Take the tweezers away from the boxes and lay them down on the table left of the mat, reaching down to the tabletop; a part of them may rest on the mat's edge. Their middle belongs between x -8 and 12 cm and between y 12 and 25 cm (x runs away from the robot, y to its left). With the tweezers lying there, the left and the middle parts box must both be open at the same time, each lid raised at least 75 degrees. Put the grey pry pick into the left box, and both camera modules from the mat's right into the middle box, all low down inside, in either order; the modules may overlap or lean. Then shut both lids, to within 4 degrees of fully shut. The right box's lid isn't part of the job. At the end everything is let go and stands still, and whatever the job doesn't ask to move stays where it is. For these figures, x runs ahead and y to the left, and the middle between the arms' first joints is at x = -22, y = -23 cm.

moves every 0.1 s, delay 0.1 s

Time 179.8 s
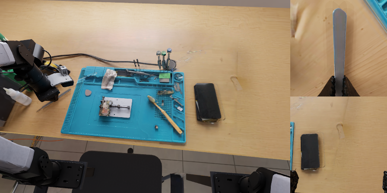C564 R591562303503588547600501492094 L404637312491599493564500423016

L501471501
L507461507505506503540
L512454513510511506540
L518459516514515508540
L523467519516518509531
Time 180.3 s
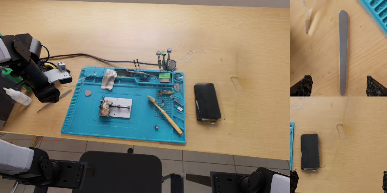C564 R591562303503588547600501492094 L405631314488599499561506421067

L522475520517518509521
L521480521519518509506
L520481524521518509500
L521479528523518508500
L521478532525518507500
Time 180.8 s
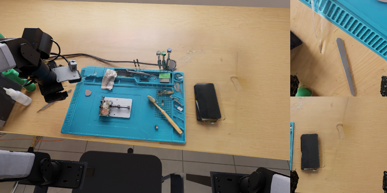C564 R591562303503588547600501492094 L414625319481596519539525411093

L522477533526518506500
L523475534527518504500
L524473535528519503500
L526471536529519502500
L527470537530519501500
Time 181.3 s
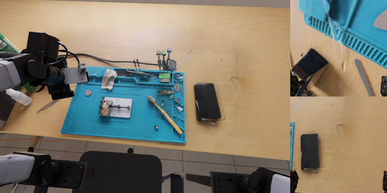C564 R591562303503588547600501492094 L421622326483588544517547413093

L530468537531519500500
L531466538531520498500
L533467539532520496500
L535468539532521494500
L531470532526517494500
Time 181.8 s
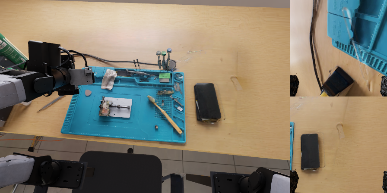C564 R591562303503588547600501492094 L428620334492574567499567426093

L526478527521512495500
L520487521516509495500
L517496515512507496500
L516497513510506496500
L515490514510505496500
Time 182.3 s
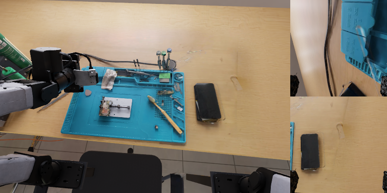C564 R591562303503588547600501492094 L431621339500565576493576435093

L514488513510504495500
L514489511509504495500
L513493510508504496500
L513495509507504496500
L513494509507504496500
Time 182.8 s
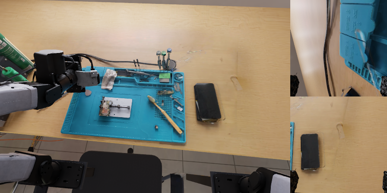C564 R591562303503588547600501492094 L432624340500563577493577437093

L513490509508504496500
L513487509508504496500
L513486509508504496500
L512486508507504496500
L512487507507504496500
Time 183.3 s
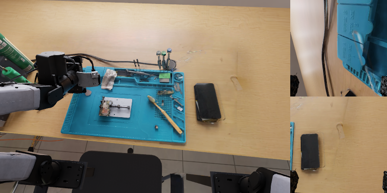C564 R591562303503588547600501492094 L432625341501563578493578438093

L512487507506504496500
L511488506506504497500
L509490505504503498500
L505493504503501498500
L502495502
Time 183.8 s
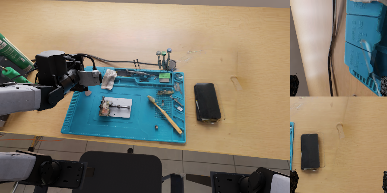C564 R591562303503588547600501492094 L435623342505559580493581441093

L500496502
L500497501
L499498501
L499498501
L499498501
L499498501
L500498501
L500498501
L499498501
L499498501
L500498501
L500504502
L501509504
L502513505
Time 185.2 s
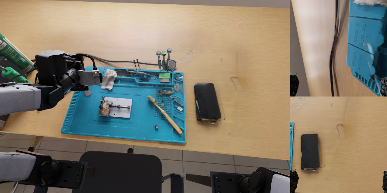C564 R591562303503588547600501492094 L435622343506558581494581442093

L502519503
L501517506
L501511509
L500507512
L499503517
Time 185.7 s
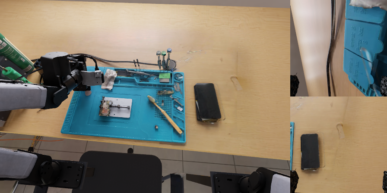C564 R591562303503588547600501492094 L436626345506558581494581442093

L498496513
L497495506
L497491501
L497484501
L498480504
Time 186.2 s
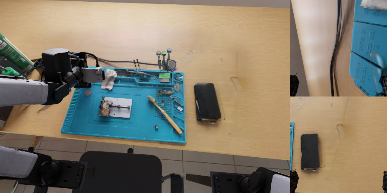C564 R591562303503588547600501492094 L436624347506557582495582443093

L498480508
L498485513497501502500
L498489516496501502500
L499493518496501502500
L498499520495500502500
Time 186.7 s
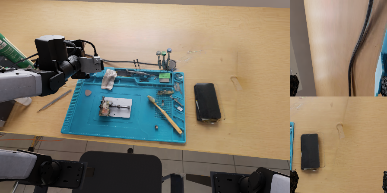C564 R591562303503588547600501492094 L438613353507554584495584446093

L498508520494500502500
L497515520492500503500
L500517498493500503500
L503517476493500502500
L504517464494500502500
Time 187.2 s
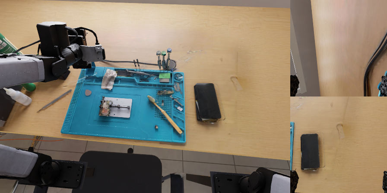C564 R591562303503588547600501492094 L439610360507554584495584446093

L509520458495499502500
L514521460496498502500
L515526460496497503500
L506519474498496503500
L499519486500495502500
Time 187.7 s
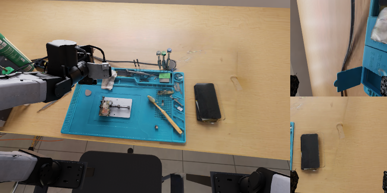C564 R591562303503588547600501492094 L447618345511559580492581441093

L496521495502495501500
L496526497502495501500
L497531499500497502500
L495523506500497502500
L494513512501497502500
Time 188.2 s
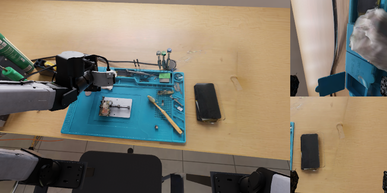C564 R591562303503588547600501492094 L448624343509558581494581442093

L493506515501497502500
L493503518500497502500
L493496515501498502500
L491494508500498502500
L490490503500498503500
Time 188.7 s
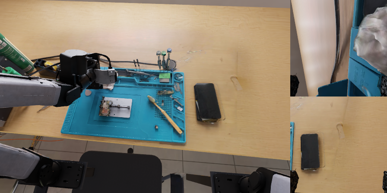C564 R591562303503588547600501492094 L449625346509558581494582443093

L490485502499498503500
L491481506499498503500
L492480509499498503500
L493484514498498504500
L493488517497499504500
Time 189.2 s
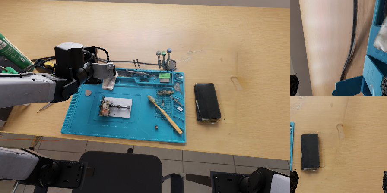C564 R591562303503588547600501492094 L449618349509556583495583444093

L493493520490499505500
L493499522483499505500
L495511521477500506500
L495525515471501506500
L492535485466500506500
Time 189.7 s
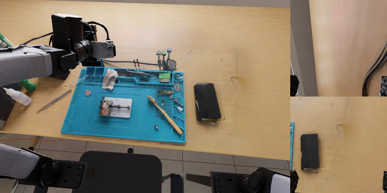C564 R591562303503588547600501492094 L450607361508559580496581441093

L488537459464499506500
L488533454470499505500
L487527454472494503460
L488516457476489501460
L487511460478483499466
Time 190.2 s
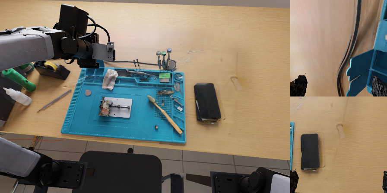C564 R591562303503588547600501492094 L448616354503581558495558419064

L485512459478480499485
L485512459479478499493
L485512459479478499500
L484512459479477498500
L484512458479477497500
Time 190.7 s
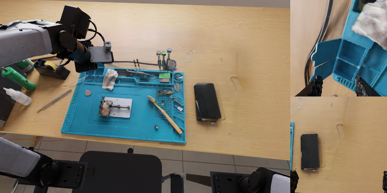C564 R591562303503588547600501492094 L445619343497591540518540410040

L484513458479477496500
L484513457479477495500
L485513457479477493500
L484514458480478493500
L486512463482483495500
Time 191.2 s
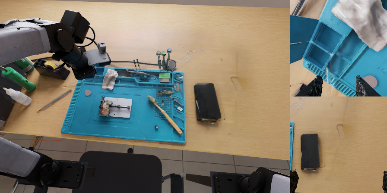C564 R591562303503588547600501492094 L442622334496597525544524413040

L489516466485488496500
L491519468486492498500
L491520469487494499500
L492517475489495499500
L492516477490496499500
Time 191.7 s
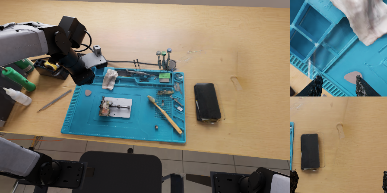C564 R591562303503588547600501492094 L440625328499599516556514418040

L492517479490496499500
L492517479491496499500
L492517481491496499500
L493515483492497500500
L493512485493498500500
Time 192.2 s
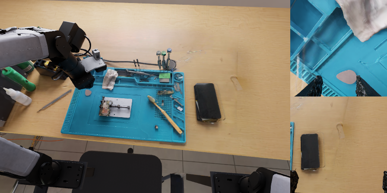C564 R591562303503588547600501492094 L440628326501599513559510420040

L494511485493499501500
L494511484492499501500
L493511484492499501500
L493511484492500501500
L494510485493500501500
L496508489494500501500
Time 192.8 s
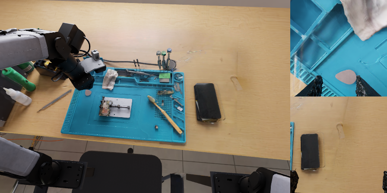C564 R591562303503588547600501492094 L439629325501599512560509421040

L498505492495501501500
L498504493496501501500
L498503494497501501500
L499501496
L499501497
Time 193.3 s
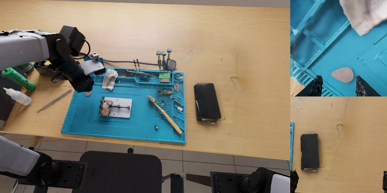C564 R591562303503588547600501492094 L438631323500600509561507421040

L499501498
hold
hold
hold
hold
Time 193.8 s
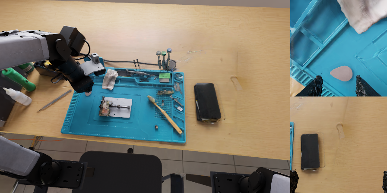C564 R591562303503588547600501492094 L438631322500600508560506420040

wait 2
L500500500500483499500
L500500501499467497500
L500500501499453496500
L500500501499445496500
L501499501499441495500
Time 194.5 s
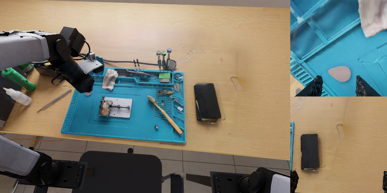C564 R591562303503588547600501492094 L438631322500600507579504439040

L501498501500439495500
L500505499497449497500
L498513496495459499500
L497517495493473500500
L498516494494482501500
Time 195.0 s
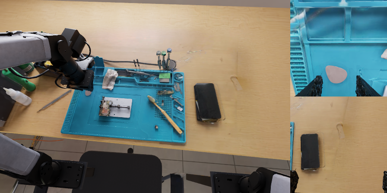C564 R591562303503588547600501492094 L438634321500600503600501492040

L498514495495489501500
L499513495495493501500
L500509498497495501500
L500508498497496501500
L500508498497497502500
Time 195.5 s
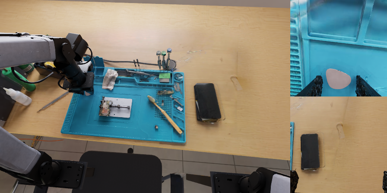C564 R591562303503588547600501492094 L437637319499600498600501502040

L500508498497497502500
L500508498498497502500
L500508499498498502500
L500508499498498502479
L499508498498498502479
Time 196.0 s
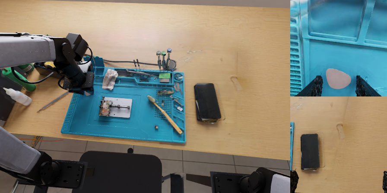C564 R591562303503588547600501492094 L437637319499600497600501503035

L499508498498498502488
L499508498498498502494
L499508498498498502494
L499508498498498502494
L499497499498498502504
L499487499498498502500
L499473503499499502500
L499458508502500502500
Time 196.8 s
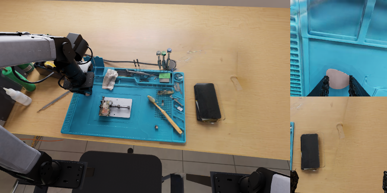C564 R591562303503588547600501492094 L437637318499600495600501503025

L499460525510503501500
L498468534517506500500
L496476539521509500500
L495478545524510500500
L496478545524508500500
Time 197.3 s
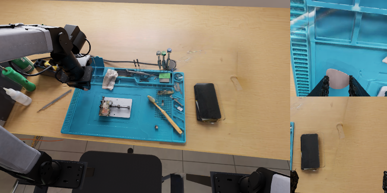C564 R591562303503588547600501492094 L437632323500600499600500499025

L497480542522507500500
L498482538519505500500
L498484535517504501500
L498485533515503501500
L498486531514503501500
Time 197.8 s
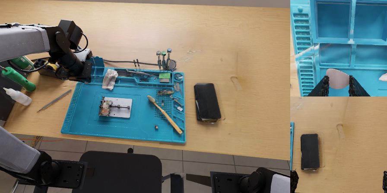C564 R591562303503588547600501492094 L437631331502599510600499493025

L497487531513502501500
L498488531513502501500
L499489532512502501500
L499488531512502501500
L499486529512501501500
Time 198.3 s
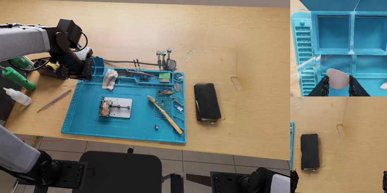C564 R591562303503588547600501492094 L436632334502599513600499490025

L499484528512501501500
L499483526512500501500
L499483525511500501500
L499483525511500501500
L499484522510500501500
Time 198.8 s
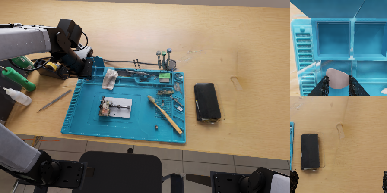C564 R591562303503588547600501492094 L437632336502599516599499490025

L499488516507500501500
L499493508504500500500
L499495503
L500496501
L500497500
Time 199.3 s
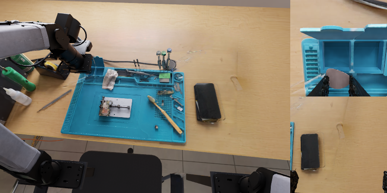C564 R591562303503588547600501492094 L436629341502597523599501490025

L501497499
L501497500
L501497500
L501497500
L501497499
L501497499
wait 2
L500502498
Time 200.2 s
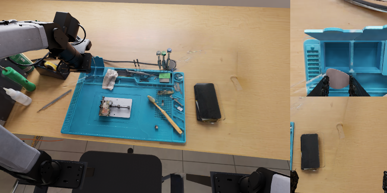C564 R591562303503588547600501492094 L436628341502597524599501490025

L500502499
L500502498
L500502498
L500502499
L500502499
L500502499
L500509504498500501500
L500516509496500501500
L500522512495499501500
L499527511493499501500
L498524504494499501500
L498516502496499501500
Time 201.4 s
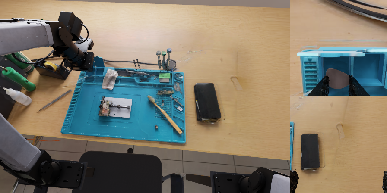C564 R591562303503588547600501492094 L437632345501598522600501490024

L499510500497500501500
L499509500
L499509500
L499510500
L499509499497500500514
L499506498498500500507
